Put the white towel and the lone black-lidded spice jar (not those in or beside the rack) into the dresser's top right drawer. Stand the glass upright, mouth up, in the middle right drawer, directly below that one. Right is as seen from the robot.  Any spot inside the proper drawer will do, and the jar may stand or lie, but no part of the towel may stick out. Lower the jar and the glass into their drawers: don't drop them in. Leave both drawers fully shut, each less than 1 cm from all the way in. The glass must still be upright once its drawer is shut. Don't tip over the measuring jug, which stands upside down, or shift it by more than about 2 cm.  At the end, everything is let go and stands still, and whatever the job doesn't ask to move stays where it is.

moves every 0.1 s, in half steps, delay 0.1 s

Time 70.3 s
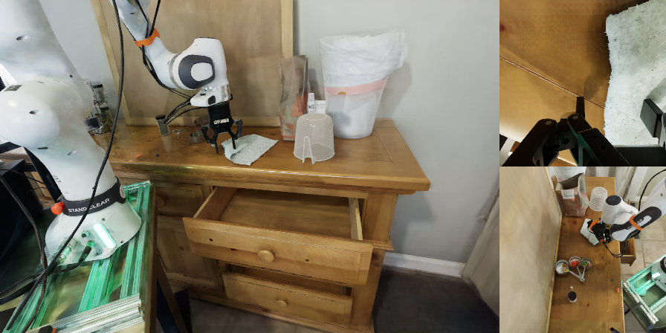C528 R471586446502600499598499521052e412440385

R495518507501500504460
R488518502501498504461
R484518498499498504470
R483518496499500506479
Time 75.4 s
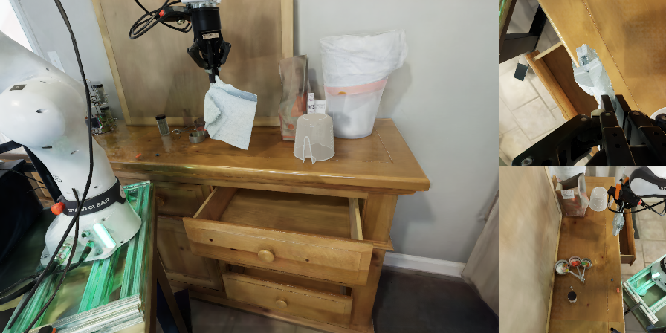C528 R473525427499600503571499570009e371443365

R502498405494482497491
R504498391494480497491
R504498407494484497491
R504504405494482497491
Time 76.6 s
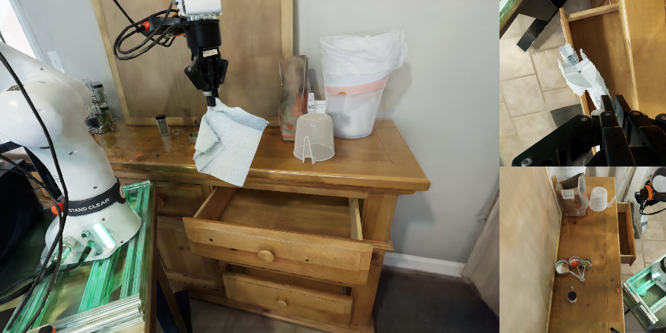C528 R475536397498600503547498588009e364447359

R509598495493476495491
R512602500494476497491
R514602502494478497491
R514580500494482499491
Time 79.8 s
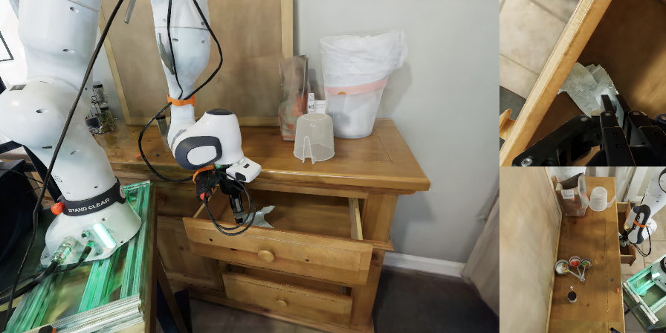C528 R479627399502600502475498597009e451460388

R507546511504478499491
R505540511504480499491
R505536509502482500491
R507532509502482500491
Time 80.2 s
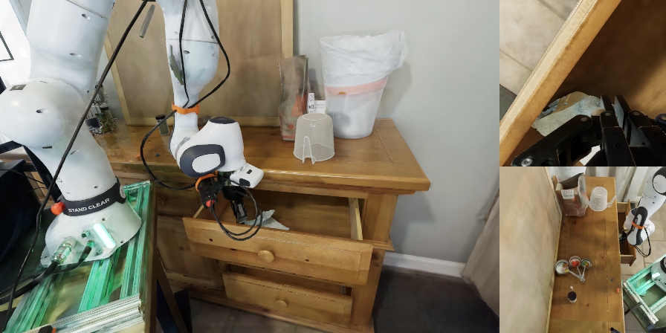C528 R479632400501600503467498594009e456465390

R507532509502482500491
R505528511504484499491
R503524510504488499491
R503518510502492500491
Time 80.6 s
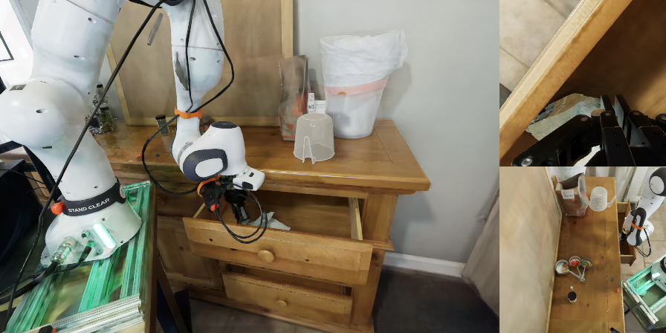C528 R480635401501600503461498592009e459467391

R503514508502494500491
R503510508502494500491
R501508508502494500491
R501508506502494500491
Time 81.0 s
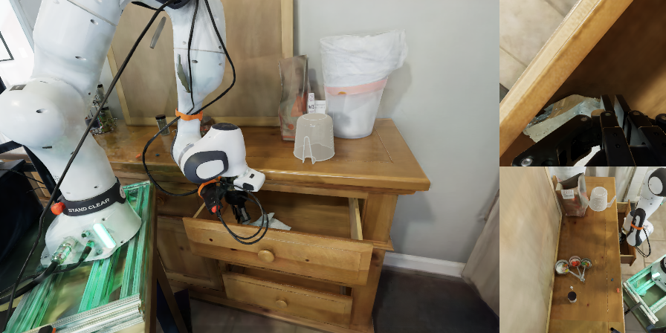C528 R480636401501600503460497592009e459469391

R501508504
R501506504
R500504502
hold
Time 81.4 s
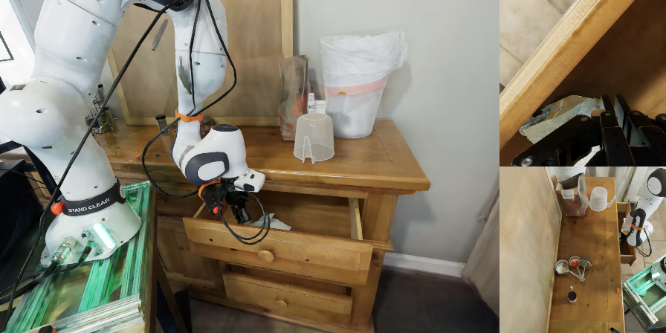C528 R480637402501600504458497590009e460470391

hold
hold
hold
hold
R500498500500502500519
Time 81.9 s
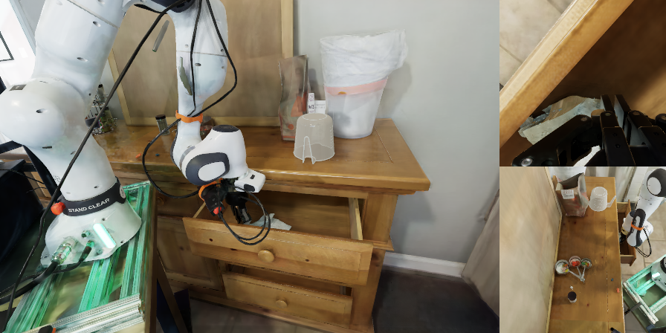C528 R480637402501600504457497590009e460470391

R500498500500502500519
R500498500500502500518
R500498500500500500510
hold
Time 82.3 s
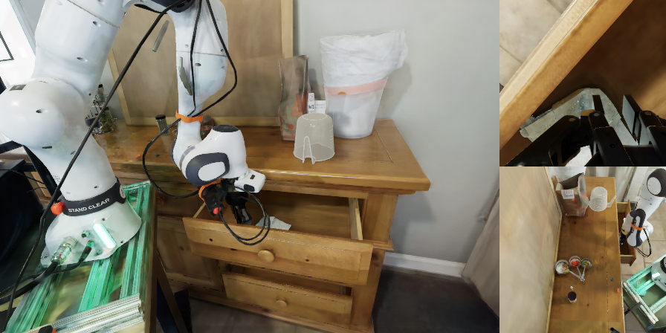C528 R480637402501600504458497591028e460470391

hold
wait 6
R498452496
R497404492498496500500
R490360483492486503500
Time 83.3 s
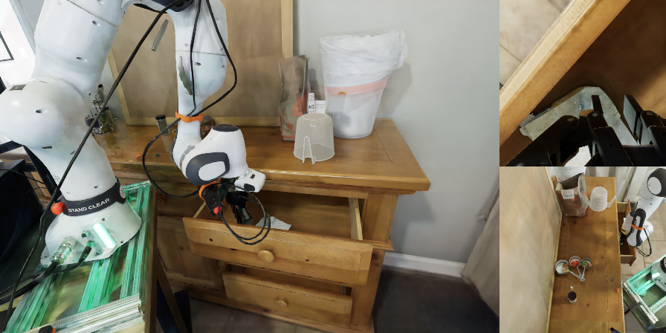C528 R481635402502600504457497590028e457466390

R483330478487478506500
R479362480488480503500
R473358481488476503500
R467358482487472506500
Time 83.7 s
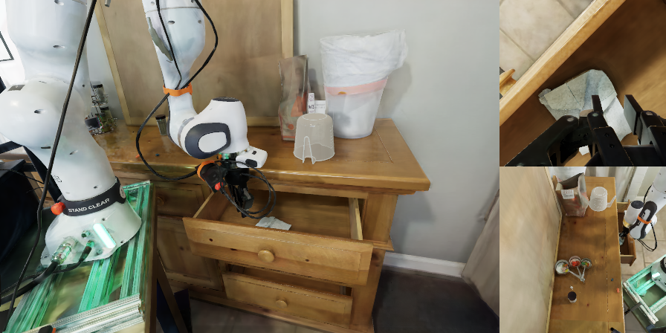C528 R482615399500600499450501587028e439451383

R470346488487468508500
R477332493491470505500
R480324503494472503505
R477324511500474502505
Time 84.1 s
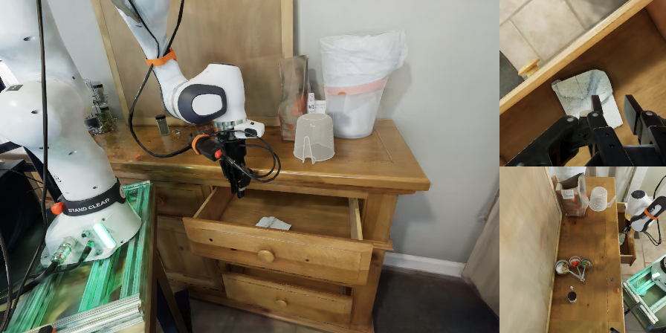C528 R481597398498600492439505579028e419441377

R473334526502474502508
R467344538506474501500
R459366558506474501505
R451384573508474503500
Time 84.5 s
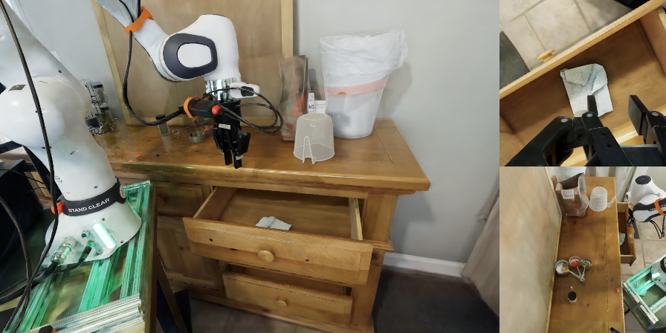C528 R480571399500600490430507571036e392439368

R442412584508476503505
R437432591507476505500
R442454580507480505500
R438470582507482505500
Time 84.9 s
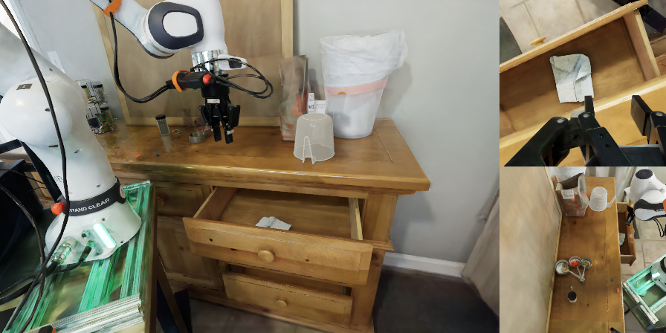C528 R475561408501600491424506564041e381440363

R434478585507482507500
R431484589505482507500
R425488594505484505506
R423490596505486505506
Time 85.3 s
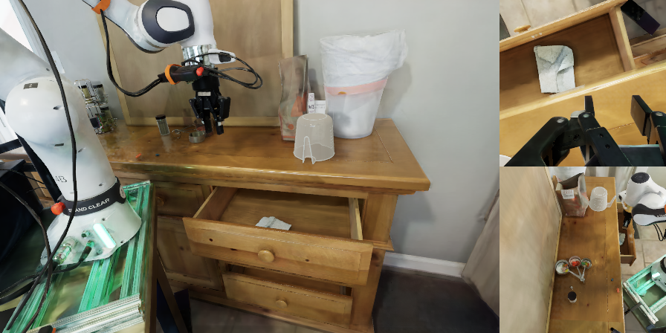C528 R467558419502600493418505557043e379441360

R421492597505486505500
R437492576505490505500
R437492576505490507500
R434494581503488508500
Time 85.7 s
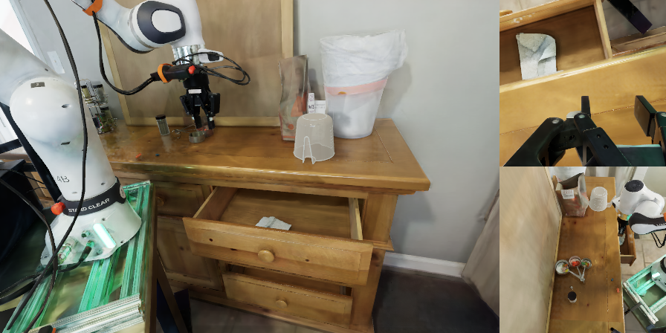C528 R460558429503600494415505552047e378441359

R427494592503488508500
R435498579503490508500
R434500581503490508506
R432502585501490510506
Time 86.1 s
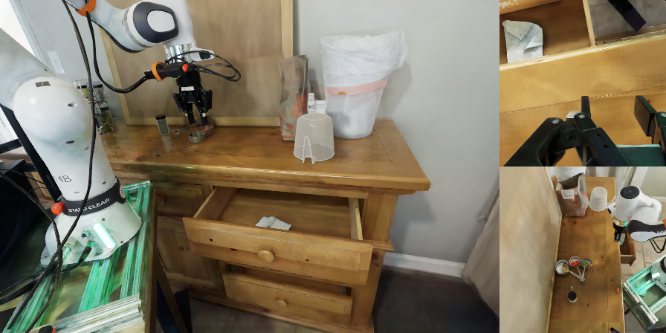C528 R453557438504600495412506547048e379441359

R425502594503488510500
R436504583501490510500
R432504585501490510500
R431506589503488510500
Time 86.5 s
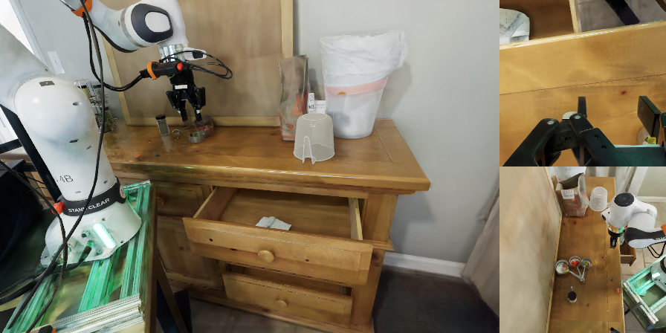C528 R446556447504600495410506542054e381441361

R422506599503488510500
R432506583503490510500
R430506585503490510506
R429506590503488510506
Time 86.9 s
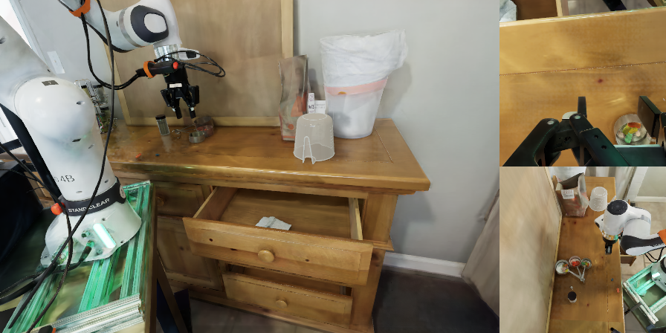C528 R439556456504600495407505537054e384440365

R422506599503488510500
R430508585503490510500
R428510588503490510500
R427510590503488510500
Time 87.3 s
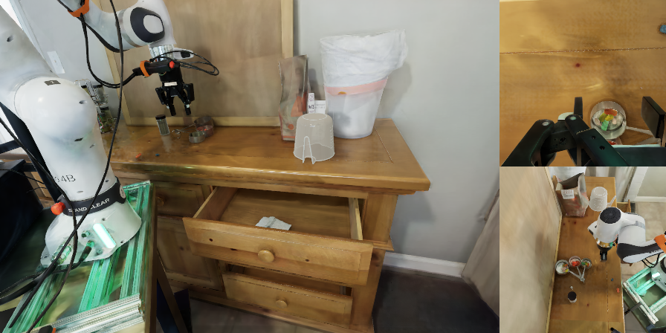C528 R431556467504600496405505532060e387439370

R419508597503486510500
R430508581503490508500
R430508583501488508505
R428508586501488506505
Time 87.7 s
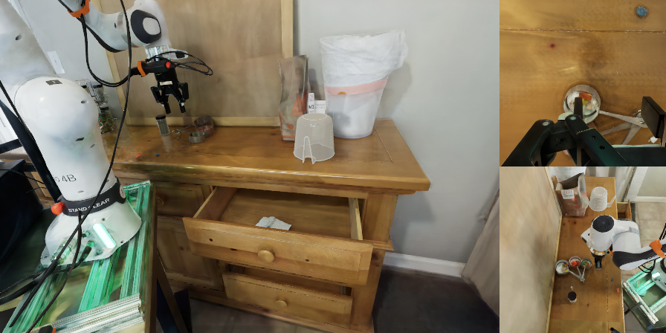C528 R424556475503600498404503527060e391438375

R423508594501486506500
R433510579501488506500
R430512581501488508500
R428512584501488506500
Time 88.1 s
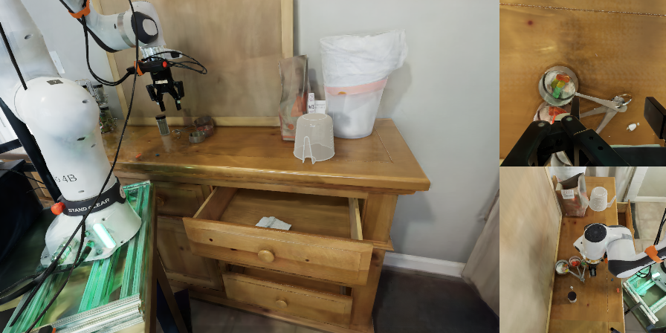C528 R417556486503600498402503521065e395439381

R421512593501486506500
R429512577501488506500
R427518580501488508506
R428524582499488508506
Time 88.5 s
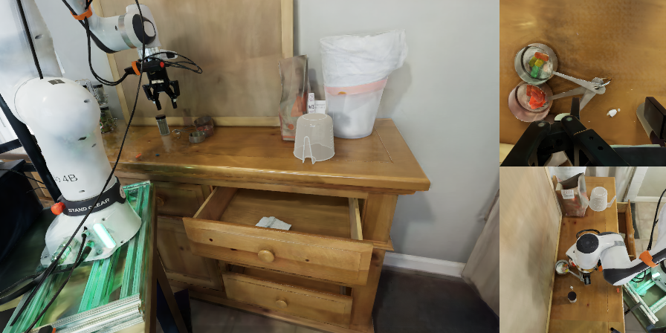C528 R410556495503600499401503516066e400440389

R422526586499486508505
R429526573499488508500
R432528567499490508500
R439528558499492508500
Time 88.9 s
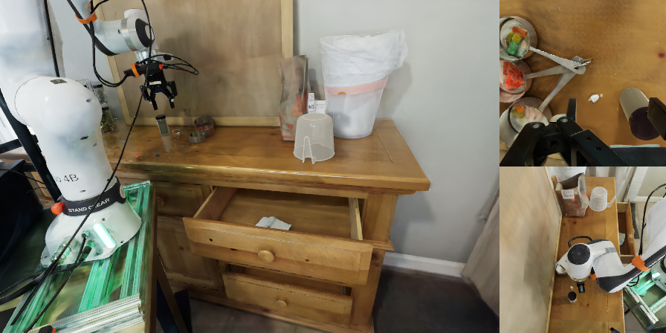C528 R404559504503600500401503510071e404442396

R442526554499492506500
R445524547499492506500
R449520543499494506500
R452518536499494506500
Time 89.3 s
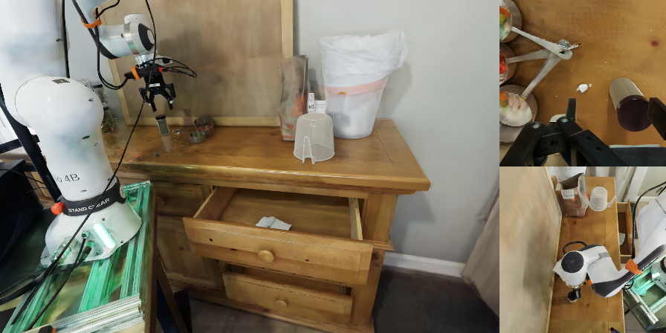C528 R400562510503600500400503507071e407445402

R456516532499496506500
R457514528499496506500
R457514526499496506500
R457514526499496506500
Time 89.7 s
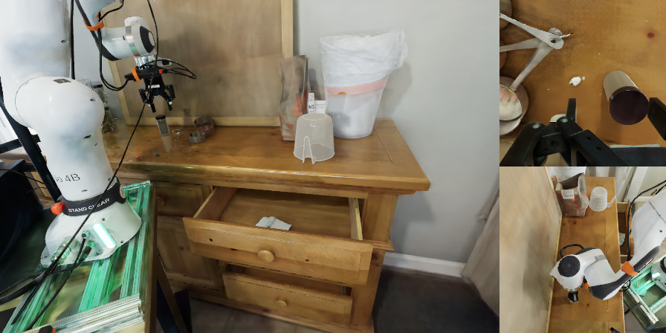C528 R399563513502600500400502506071e409446405

R460512521499496506500
R464512517499496506500
R467510512
R469508510
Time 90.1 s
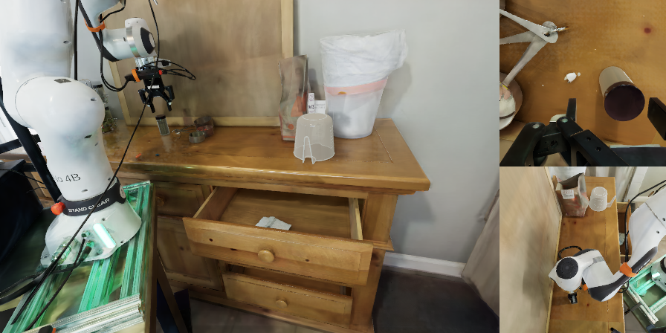C528 R397563514502600500400502505071e409447407

R469506510
R469506510
R473506507
R480506504
